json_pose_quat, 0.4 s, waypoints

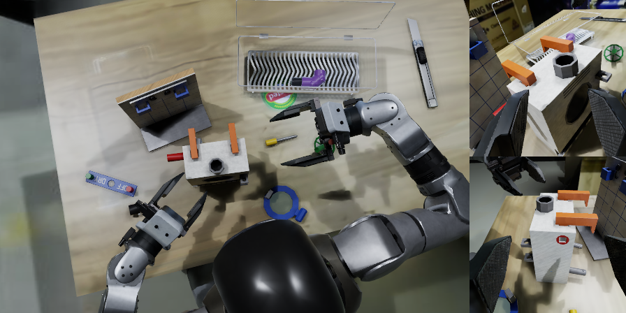R 201 -124 170, 24 95 -18, 97 -24 -1, 72. L 203 46 154, 44 -87 -23, -89 -40 -21, 46. Camera 100 19 931, 15 -8 -99, -46 -89 0
{"right": {"position": [0.201, -0.124, 0.170], "rotation": [0.396, -0.608, -0.471, -0.502], "gripper": 0.072}, "left": {"position": [0.203, 0.046, 0.154], "rotation": [0.267, 0.620, -0.479, 0.561], "gripper": 0.046}}

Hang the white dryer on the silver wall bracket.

{"right": {"position": [0.203, -0.141, 0.190], "rotation": [0.417, -0.586, -0.474, -0.508], "gripper": 0.073}, "left": {"position": [0.203, 0.028, 0.152], "rotation": [0.327, 0.674, -0.423, 0.510]}}
